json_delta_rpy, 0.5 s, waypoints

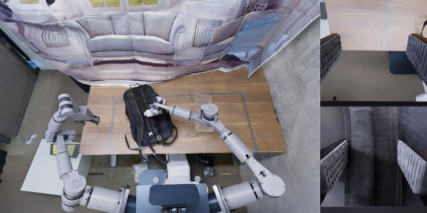R 536 96 97, 39 11 -91, 23 -97 -2, 51. L 391 451 289, 0 0 -100, 0 -100 0, 67. Camera 6 36 1322, 42 0 -91, -3 -100 -1

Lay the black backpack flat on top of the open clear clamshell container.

{"right": {"position": {"x": 0.5, "y": -18.3, "z": 97.9}, "rotation": {"roll": 0.4, "pitch": -1.0, "yaw": 0.1}, "grip": 0.12}, "left": {"position": {"x": 0.0, "y": 0.0, "z": 0.1}, "grip": 0.87}}
